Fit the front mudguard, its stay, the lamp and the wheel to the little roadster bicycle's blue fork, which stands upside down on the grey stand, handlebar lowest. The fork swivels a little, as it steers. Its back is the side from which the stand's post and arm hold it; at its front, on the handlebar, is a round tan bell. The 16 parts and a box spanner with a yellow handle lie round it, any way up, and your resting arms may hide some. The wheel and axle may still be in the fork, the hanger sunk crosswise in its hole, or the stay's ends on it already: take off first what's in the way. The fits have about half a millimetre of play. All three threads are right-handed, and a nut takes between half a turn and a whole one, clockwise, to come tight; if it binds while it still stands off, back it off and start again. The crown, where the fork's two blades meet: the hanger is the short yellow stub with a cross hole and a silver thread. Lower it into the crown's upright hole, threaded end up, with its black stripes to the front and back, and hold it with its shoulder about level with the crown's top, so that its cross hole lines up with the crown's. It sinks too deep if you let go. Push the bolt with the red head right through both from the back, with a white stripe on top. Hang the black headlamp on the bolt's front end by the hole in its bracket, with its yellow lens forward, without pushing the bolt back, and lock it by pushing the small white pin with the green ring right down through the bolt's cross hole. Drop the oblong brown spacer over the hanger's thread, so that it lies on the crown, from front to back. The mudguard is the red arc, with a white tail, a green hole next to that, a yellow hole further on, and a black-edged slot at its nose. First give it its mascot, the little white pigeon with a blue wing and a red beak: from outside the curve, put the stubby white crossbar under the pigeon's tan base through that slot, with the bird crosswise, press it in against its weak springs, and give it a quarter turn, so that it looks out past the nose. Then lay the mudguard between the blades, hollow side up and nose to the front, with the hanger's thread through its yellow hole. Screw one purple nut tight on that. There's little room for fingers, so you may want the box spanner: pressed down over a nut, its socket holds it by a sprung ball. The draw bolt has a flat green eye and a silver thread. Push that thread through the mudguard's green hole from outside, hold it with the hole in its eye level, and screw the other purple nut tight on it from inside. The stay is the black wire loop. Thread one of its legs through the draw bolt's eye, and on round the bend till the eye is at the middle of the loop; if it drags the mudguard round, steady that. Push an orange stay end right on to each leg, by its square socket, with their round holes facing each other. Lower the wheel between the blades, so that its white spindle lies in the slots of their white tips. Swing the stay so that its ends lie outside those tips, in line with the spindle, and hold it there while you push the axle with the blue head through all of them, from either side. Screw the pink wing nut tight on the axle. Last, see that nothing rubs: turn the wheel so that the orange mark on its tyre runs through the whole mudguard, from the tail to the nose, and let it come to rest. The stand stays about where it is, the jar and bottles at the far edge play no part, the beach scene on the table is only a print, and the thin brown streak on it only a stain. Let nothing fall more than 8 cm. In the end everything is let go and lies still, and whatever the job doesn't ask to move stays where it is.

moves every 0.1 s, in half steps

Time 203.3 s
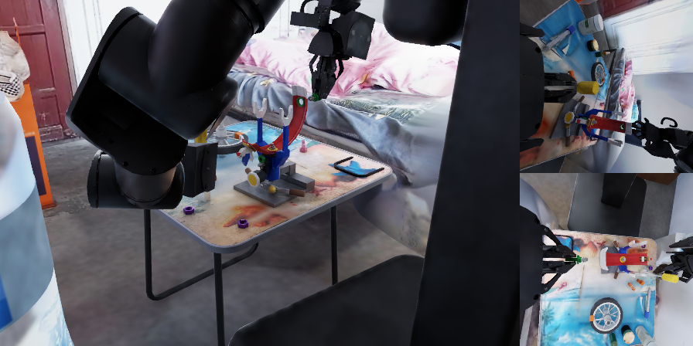C524 R537571513482597482432501573007e622488532 L471593474531527591595500468013e480528360

L498506500
L498504500
L498504502
hold
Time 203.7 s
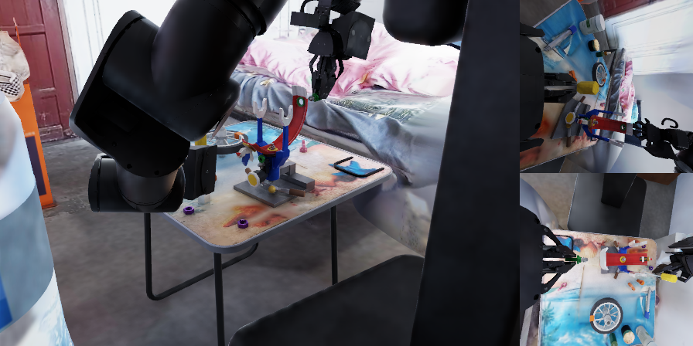C524 R537571513482597482432501573007e622488532 L471594474531526591595499468013e480529361

L500502502
L500504500
L500504500
hold
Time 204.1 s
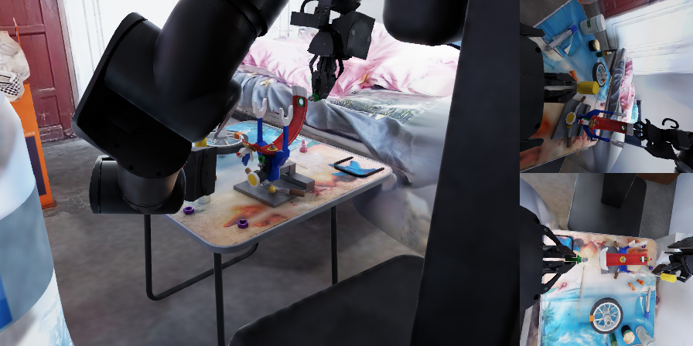C524 R537571513482597482432501573007e622488532 L471595474531526591595499468013e481529362

hold
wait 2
L502500500500500500521
L502500500500500500521
L502500500500500500518
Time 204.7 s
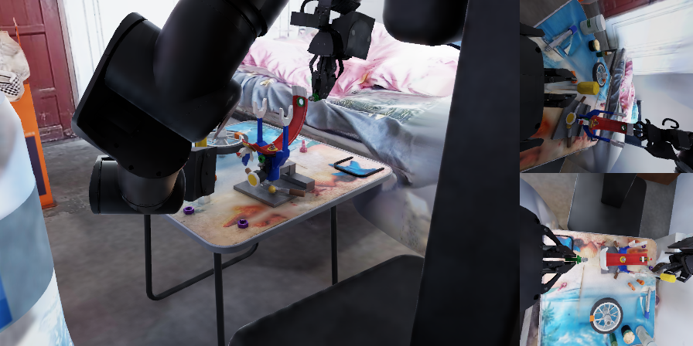C524 R537571513482597482432501573007e622488532 L471595474531526591595499468029e481529362

L502500500500500500506
hold
hold
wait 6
L495498489
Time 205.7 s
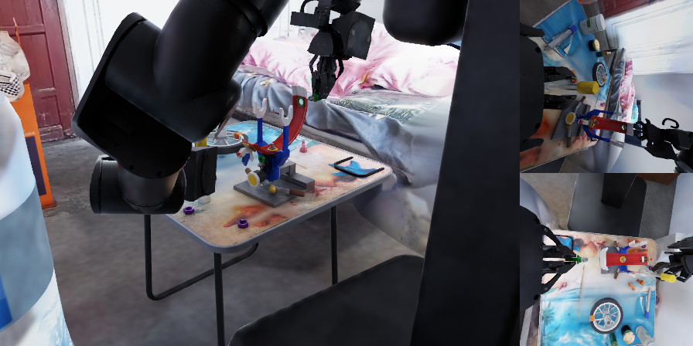C524 R537571513482597482432501573007e622488532 L471594473531526591595499468033e481529361

L491494479
L491494479
L488476472
L485458460500502502500
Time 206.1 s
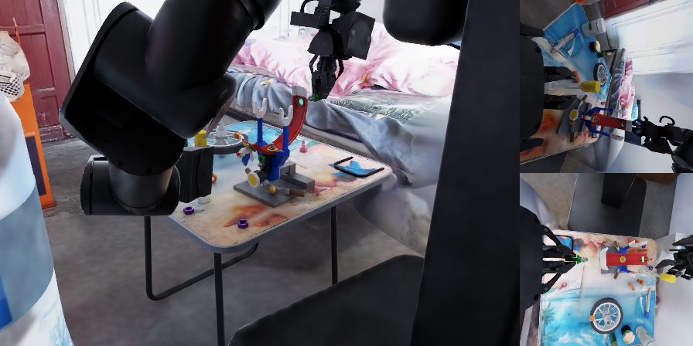C524 R537571513482597482432501573007e622488532 L470593469531527591595499468033e480527358

L486426472497506506500
L497402492497510508500
L505400507496518516500
L509420509491524523500
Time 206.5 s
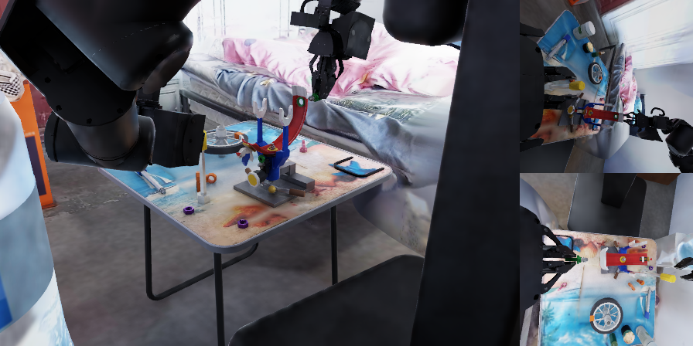C524 R537571513482597482432501573007e622488532 L468576465537535586591505459033e471511349

L504446513491526525500
L502464512491526525500
L503484510489524525500
L503490510489526525500
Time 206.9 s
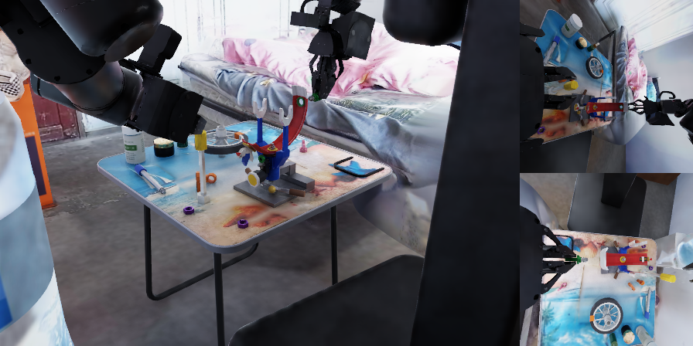C524 R537571513482597482432501573007e622488532 L469571466544549575580516442033e465505350

L503494510489526525500
L500494512490524527500
L500494512491526525500
L503494510489526525500e495512524
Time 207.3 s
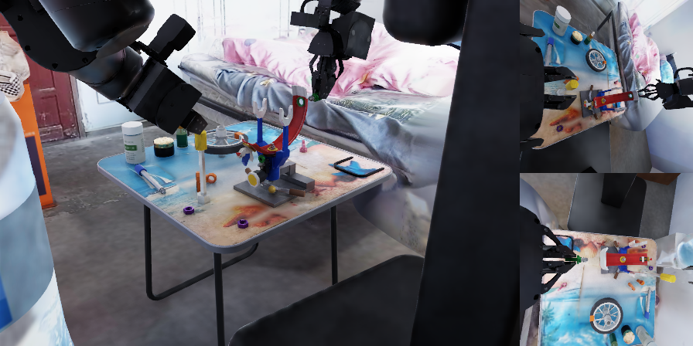C524 R537571513482597482432501573007e622488532 L470572467547564561564524427033e463505355

L500494512489524525500
L500492514491524525500
L498494514491526525500
L503496510489526525500
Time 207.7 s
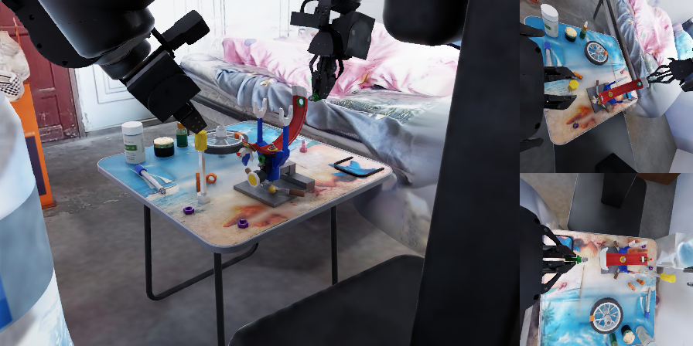C524 R537571513482597482432501573007e622488532 L470572468544577546545526414033e462507360

L503494510489526525500
L503494510489526525500
L502496512489524525500
L502496512489526525500
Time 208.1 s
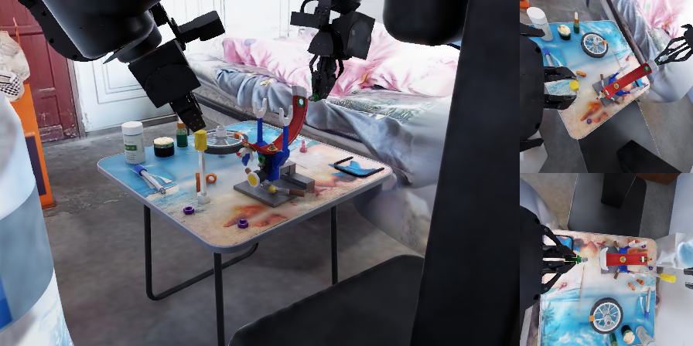C524 R537571513482597482432501573007e622488532 L470572469537587533526524407033e460508366

L503496510489526525500
L501496510489526525500
L503498510489526525500
L503498510489526525500
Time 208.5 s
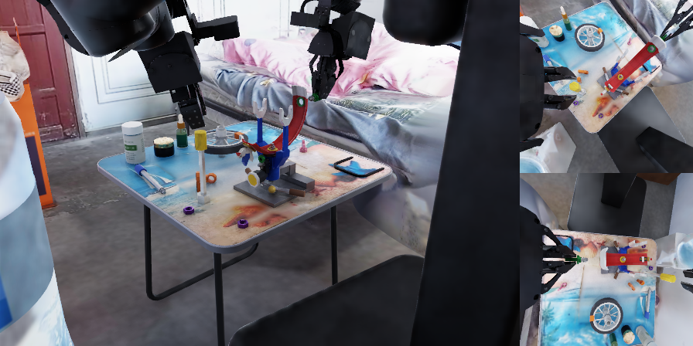C524 R537571513482597482432501573007e622488532 L471572471524596517501518402033e459509376

L501498508489526525500
L499500508489526525500
L499504508489522521500
L499506506492518517500
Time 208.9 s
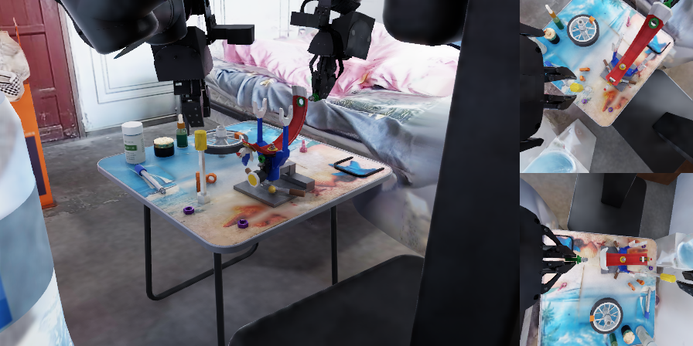C524 R537571513482597482432501573007e622488532 L471573472510599507483509402033e458510383

L497506506492514515500
L497504504495510509500
L497504504497506506500
L496506499497502506500
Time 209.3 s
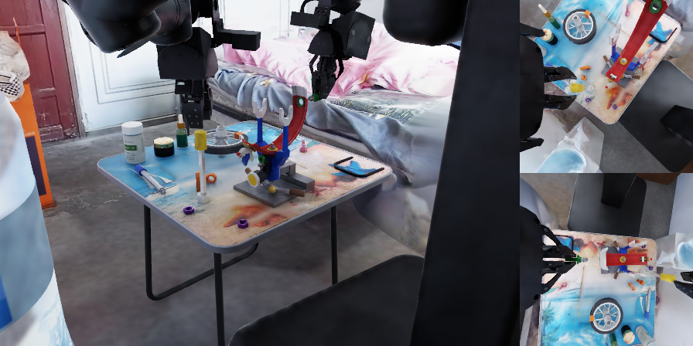C524 R537571513482597482432501573007e622488532 L471574473504600503476504403033e458510386

L498506500497504504500
L498506502e493486507
L496506501499504504500e491484509
L496506499497504506500
